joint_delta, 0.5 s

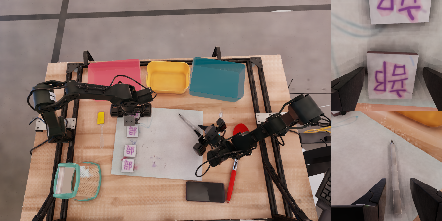R joints 25 102 28 13 54 54, 9 -145 38, 62 60 -50, 70 -71 1, 23. L joints 17 111 65 -44 0 108, 94 148 18, 0 -1 -100, 3 100 -1, 63. Camera -220 -9 972, 33 1 -94, -3 -100 -2

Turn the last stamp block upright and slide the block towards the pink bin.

R500500500500500500501 L500480523457500500501
